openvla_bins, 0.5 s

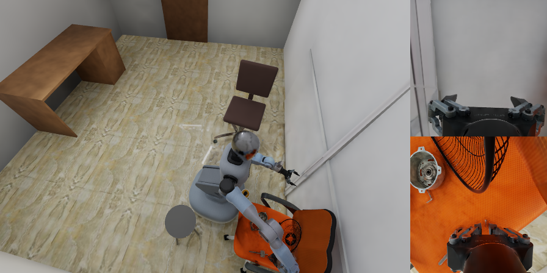R 491 930 1467, -15 40 90, 49 83 -29, 15. L 807 388 1660, 83 55 -9, -51 70 -49, 103. Camera 1760, 0 -56 -83

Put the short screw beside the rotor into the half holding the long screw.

128 130 131 128 128 128 39 128 128 128 128 128 128 255
